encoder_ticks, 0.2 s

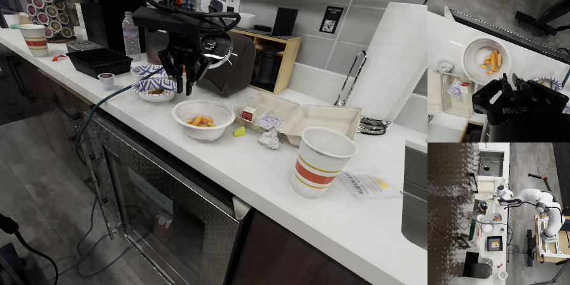R joints -36 24 9 -103 -5 128 -44, 578 -307 90, 1 -3 -100, -33 94 -3, 22. Camera 207 -687 304, 66 48 -58, 64 -76 10
1640,2320,2152,881,1986,3505,1547,22

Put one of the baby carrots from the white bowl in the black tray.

1614,2354,2154,935,2002,3475,1492,22
